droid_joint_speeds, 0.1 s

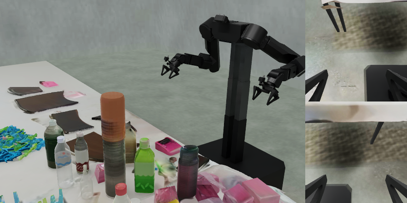R joints 27 20 -24 -126 -30 6 60, 381 -350 139, 71 0 -70, -1 -100 0, 99. L joints -54 -24 46 127 49 -16 -51, 261 420 158, 64 0 -77, 0 -100 0, 99. Torso joints 60. Base. Camera 1716 1601 800, -50 -80 -34, -85 53 0

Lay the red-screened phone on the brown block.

[0.00, 0.00, 0.00, 0.00, 0.00, 0.00, 0.00, 0.01, 0.00, 0.00, 0.00, 0.00, 0.00, 0.00, 0.00, 0.01, 0.000, 0.050, 0.014, 0.00]
